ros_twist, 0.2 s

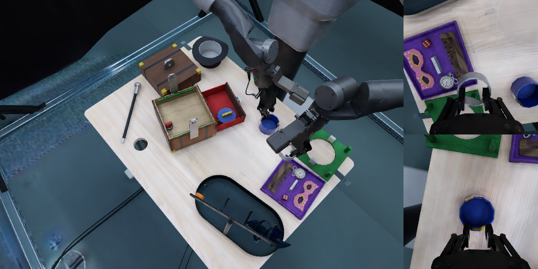R 239 132 87, -8 33 -94, 97 23 0, 24. L 313 268 121, 17 -1 -99, -20 -98 -3, 27. Camera 731 332 879, -30 -33 -90, -74 67 0

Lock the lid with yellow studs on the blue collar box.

right_twist: {linear: {x: 0.080, y: -0.102, z: 0.024}, angular: {x: -0.01, y: 0.01, z: 0.69}}
right_gripper: {position: 0.023}
left_twist: {linear: {x: -0.042, y: -0.034, z: -0.014}, angular: {x: -0.02, y: 0.12, z: 0.04}}
left_gripper: {position: 0.039}
